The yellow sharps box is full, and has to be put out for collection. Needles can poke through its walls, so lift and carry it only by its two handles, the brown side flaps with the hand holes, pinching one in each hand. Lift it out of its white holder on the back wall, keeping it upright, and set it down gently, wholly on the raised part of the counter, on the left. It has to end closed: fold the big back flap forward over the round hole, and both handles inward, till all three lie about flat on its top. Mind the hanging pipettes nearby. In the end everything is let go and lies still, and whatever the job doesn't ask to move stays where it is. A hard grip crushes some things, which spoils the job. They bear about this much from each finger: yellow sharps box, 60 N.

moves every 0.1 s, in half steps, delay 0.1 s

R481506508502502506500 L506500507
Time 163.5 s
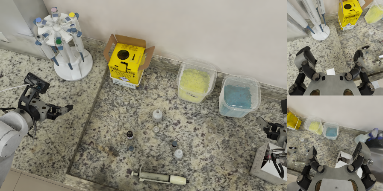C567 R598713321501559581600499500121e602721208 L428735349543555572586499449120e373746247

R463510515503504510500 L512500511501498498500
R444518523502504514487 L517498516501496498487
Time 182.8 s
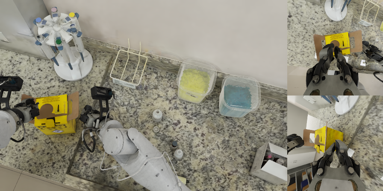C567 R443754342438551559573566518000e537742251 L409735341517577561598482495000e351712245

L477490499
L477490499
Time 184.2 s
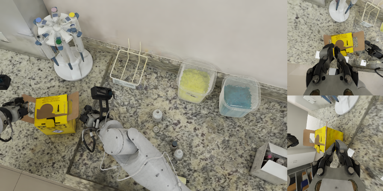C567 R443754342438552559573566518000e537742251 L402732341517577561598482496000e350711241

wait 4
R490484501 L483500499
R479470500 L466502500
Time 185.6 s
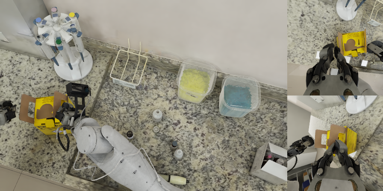C567 R424746341439551560573566518000e521735254 L390740341517577562598482496000e350716232

R465534494e484492501 L535522500
R487516498 L558488499
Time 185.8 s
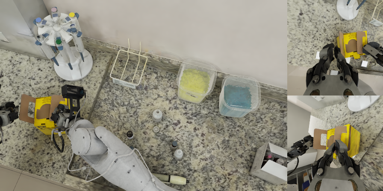C567 R420749340438551560572566518000e519734254 L394743341516577561598481497000e350715234

R496508499 L551476502
R508498498 L552492501
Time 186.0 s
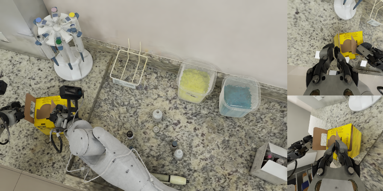C567 R419749341438551560572566518000e519734254 L398741341517577561598482497000e350713236

R518488497 L565504502
R516484497 L561506501
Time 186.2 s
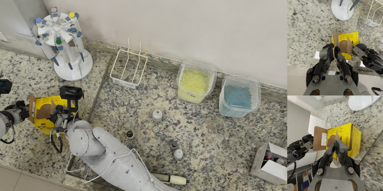C567 R421749340439552559573566518000e520734255 L404741342517577562598481497000e349711239

R530468495501498502514 L544518500
R547456490501498502510e556490515 L537532499
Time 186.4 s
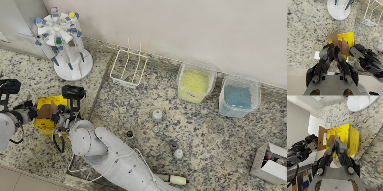C567 R423747339438552559573566518003e524734255 L408742342517577562598481497000e349708242

R557450496501502502507e561486515 L539538497
R558458493502500499521 L526528496
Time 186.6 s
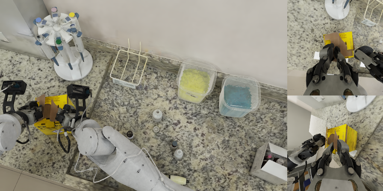C567 R430742338438552559572567517011e529733256 L411746342517577562598481497000e349707243

R563466488502498499521 L512520497
R568470490502500499513 L508516498
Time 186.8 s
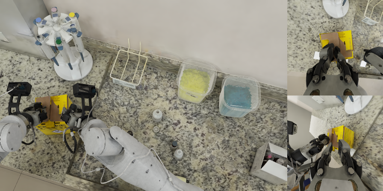C567 R436739337438552559573566518029e535733257 L412748342517577562598482496000e349706244

R540480494 L505510496
R539478492501500502522 L503500497500500500514
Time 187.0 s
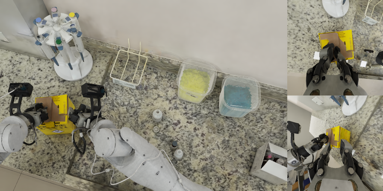C567 R441737337438552560573566518031e540733257 L413749342517577561598482496000e349706244

R554474486500500500522 L501492496500500500506
R570470490500500500513 L499488496
